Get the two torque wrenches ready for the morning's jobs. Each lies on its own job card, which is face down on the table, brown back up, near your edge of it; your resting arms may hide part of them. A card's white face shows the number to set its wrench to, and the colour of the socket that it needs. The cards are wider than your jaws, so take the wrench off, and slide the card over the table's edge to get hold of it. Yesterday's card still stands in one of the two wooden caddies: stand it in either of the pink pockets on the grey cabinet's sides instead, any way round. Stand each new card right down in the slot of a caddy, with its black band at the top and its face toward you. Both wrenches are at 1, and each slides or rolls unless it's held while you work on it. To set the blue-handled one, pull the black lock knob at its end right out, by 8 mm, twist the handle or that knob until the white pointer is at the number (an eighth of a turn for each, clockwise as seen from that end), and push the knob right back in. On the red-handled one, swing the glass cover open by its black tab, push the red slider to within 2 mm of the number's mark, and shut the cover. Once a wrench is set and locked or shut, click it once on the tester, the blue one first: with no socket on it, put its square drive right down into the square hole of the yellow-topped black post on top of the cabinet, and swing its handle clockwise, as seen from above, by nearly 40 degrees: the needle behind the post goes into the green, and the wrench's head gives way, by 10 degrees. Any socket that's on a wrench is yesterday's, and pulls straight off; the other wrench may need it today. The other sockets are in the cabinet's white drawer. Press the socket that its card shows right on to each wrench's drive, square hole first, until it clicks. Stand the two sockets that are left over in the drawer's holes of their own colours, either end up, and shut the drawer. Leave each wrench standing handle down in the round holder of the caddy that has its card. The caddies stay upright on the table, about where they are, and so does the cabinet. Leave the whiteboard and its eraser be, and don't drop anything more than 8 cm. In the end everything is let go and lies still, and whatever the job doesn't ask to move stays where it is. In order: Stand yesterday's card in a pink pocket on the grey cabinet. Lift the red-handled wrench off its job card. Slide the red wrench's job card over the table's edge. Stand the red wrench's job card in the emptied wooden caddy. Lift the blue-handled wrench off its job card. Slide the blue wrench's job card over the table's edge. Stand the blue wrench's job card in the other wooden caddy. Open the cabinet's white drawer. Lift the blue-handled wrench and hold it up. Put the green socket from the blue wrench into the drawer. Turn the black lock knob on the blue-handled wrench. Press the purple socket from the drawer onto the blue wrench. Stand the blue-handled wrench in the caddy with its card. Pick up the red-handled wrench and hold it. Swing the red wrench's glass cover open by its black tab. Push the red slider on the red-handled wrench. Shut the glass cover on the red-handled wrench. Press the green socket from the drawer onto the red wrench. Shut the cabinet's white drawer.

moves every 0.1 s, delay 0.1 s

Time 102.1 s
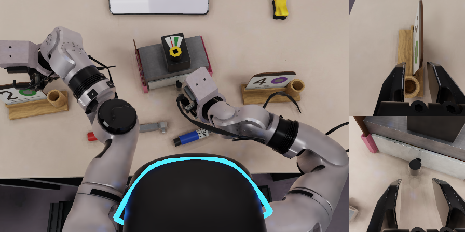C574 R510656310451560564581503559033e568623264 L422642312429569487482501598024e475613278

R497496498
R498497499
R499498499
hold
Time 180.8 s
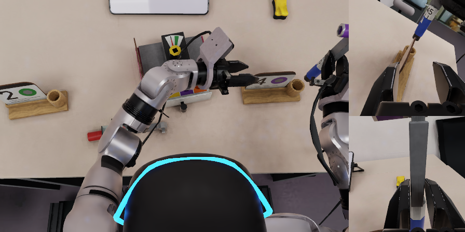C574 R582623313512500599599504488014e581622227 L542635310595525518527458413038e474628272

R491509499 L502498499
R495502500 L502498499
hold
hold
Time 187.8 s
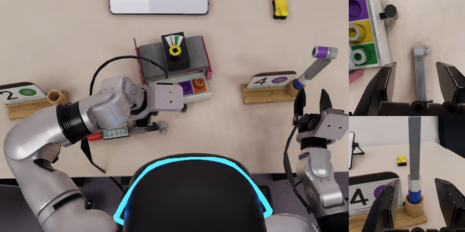C574 R577639301513501599599502487040e575628215 L488652290532595502507500400047e443609268

L464507495497488514500
L477505498499492509500
L488502501500495504500
L496500503
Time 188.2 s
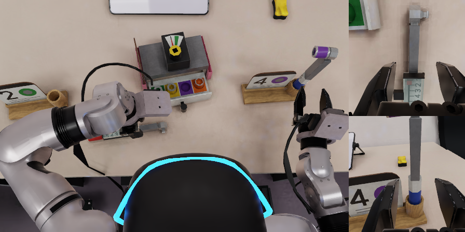C574 R577639301513501599599502487040e575628215 L479654287518598500516498401047e441607267

L497499504
L497499504
L497499504
L498499504
L499500503
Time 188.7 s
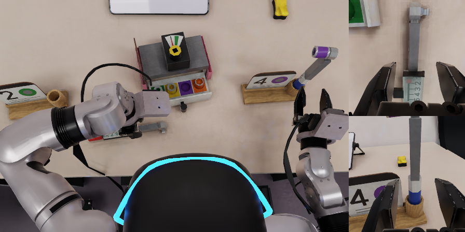C574 R577639301513501599599502487040e575628215 L478654287517599501516498401047e441607267

hold
hold
hold
hold
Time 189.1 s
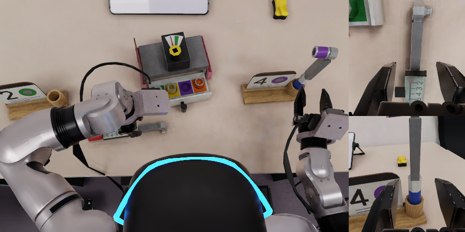C574 R577639301513501599599502487040e575628215 L478653288517599501518498402047e441607267

L504510500500501500487
L508520500500502500487
L508523501500502500492
L505521501
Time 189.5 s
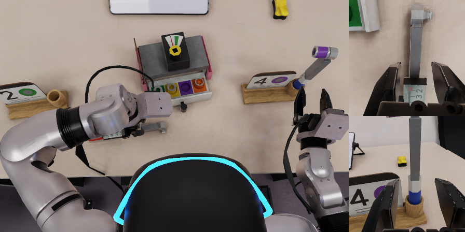C574 R577639301513501599599502487040e575628215 L480658287518598501517498401035e442610267

L503518502
L504517501
L502511501
L501505500
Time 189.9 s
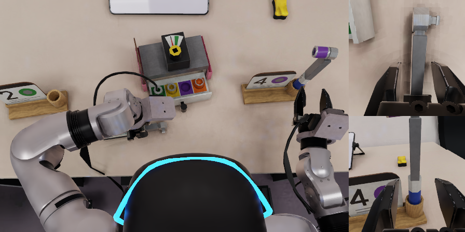C574 R577639301513501599599502487040e575628215 L481664288517598501517498401034e444614268

hold
hold
L500501499500501500465
L500501499500501500465
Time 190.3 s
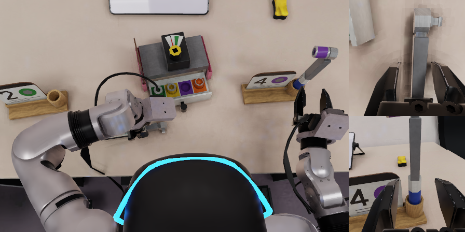C574 R577639301513501599599502487040e575628215 L481665288517598501517498401027e444614268

L500501499500501500480
L500501499500501500487
L500501499500501500486
L500501499500500500486
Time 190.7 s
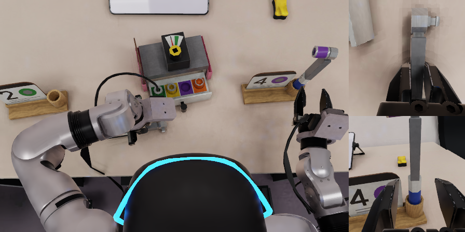C574 R577639301513501599599502487040e575628215 L481665288517598501516498401014e444614268

hold
hold
hold
hold
R491502503501497490479 L500492499
